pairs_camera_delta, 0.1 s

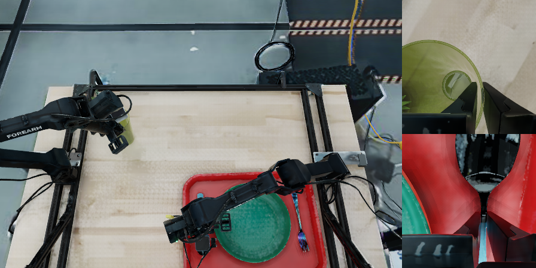R 1 301 1005, 0 42 91, -100 4 -2, 6. L -261 -14 1014, 34 14 93, 50 81 -31, 4. Camera 1060, 0 -42 -91

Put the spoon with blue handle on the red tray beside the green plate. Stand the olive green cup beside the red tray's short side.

R: position x=-1 y=+2 z=+5 rotation rx=+0.0 ry=-0.3 rz=+0.2 grip=-6 | L: position x=+0 y=+0 z=+0 grip=-4
